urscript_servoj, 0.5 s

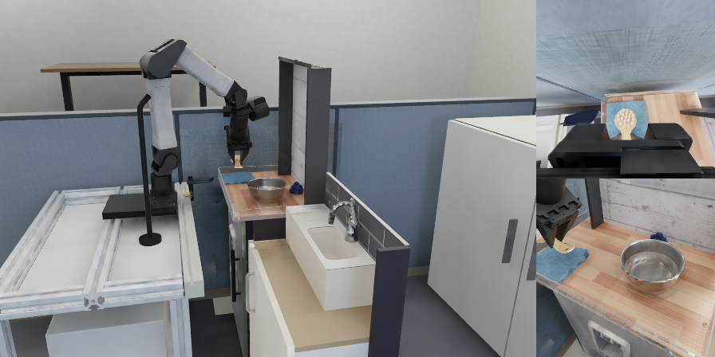R joints 18 87 52 -41 -33 -64, 244 143 67, 1 58 -82, 100 -6 -3, 16. Camera 60 -1279 486, 19 93 -32, 98 -20 0
servoj([0.3193, 1.5234, 0.9000, -0.7164, -0.5776, -1.1157])
rq_move(199)

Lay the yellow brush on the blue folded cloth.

servoj([0.3615, 1.6183, 0.9070, -0.7295, -0.6386, -1.3328])
rq_move(221)
